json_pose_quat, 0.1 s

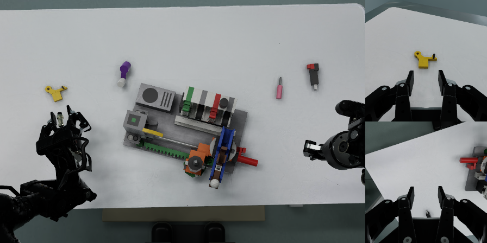R 312 -302 213, 2 1 -100, 27 96 1, 46. L 463 356 57, 81 29 -51, 36 -93 4, 44. Camera 186 27 1243, 21 0 -98, -1 -100 0
{"right": {"position": [0.312, -0.302, 0.213], "rotation": [0.011, 0.137, 0.991, 0.004], "gripper": 0.046}, "left": {"position": [0.463, 0.356, 0.057], "rotation": [0.073, -0.853, -0.167, -0.490], "gripper": 0.044}}

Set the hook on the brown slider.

{"right": {"gripper": 0.045}, "left": {"position": [0.475, 0.366, 0.044], "rotation": [0.092, -0.850, -0.156, -0.494]}}
